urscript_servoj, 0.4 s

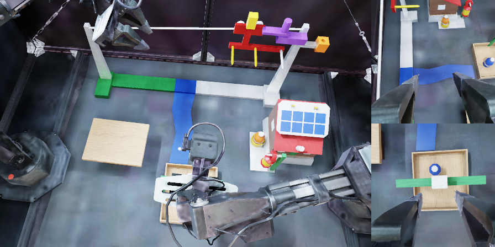R joints 19 28 -32 -29 99 107, -59 14 211, 48 7 -87, 0 -100 -8, 38. L joints 55 -14 11 -43 66 62, 228 143 327, -2 -76 -65, -100 0 2, 40. Camera -230 25 838, 44 2 -90, 9 -100 2
servoj([0.3230, 0.4835, -0.5661, -0.5046, 1.7199, 1.8750]) # right
rq_move(102) # right
servoj([0.9674, -0.2419, 0.1909, -0.7539, 1.1574, 1.0823]) # left
rq_move(92) # left

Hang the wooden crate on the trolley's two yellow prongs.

servoj([0.2870, 0.5208, -0.4919, -0.5029, 1.6828, 1.8550]) # right
rq_move(104) # right
